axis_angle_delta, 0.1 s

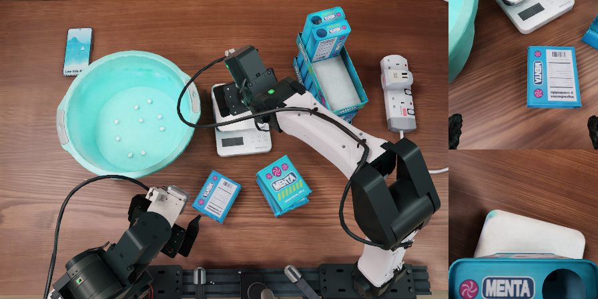R 419 15 112, 53 21 -82, 35 -94 -1, 88. L 142 150 138, 61 -35 -71, -49 -87 0, 88. Camera 25 43 903, 30 1 -95, -1 -100 -2

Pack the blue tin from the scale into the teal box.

right position: 0.0 0.0 -0.2; rotation: -0.41 0.90 0.12 0.2; gripper: 8.8
left position: 0.0 0.0 0.0; rotation: 0.61 0.61 0.51 0.1
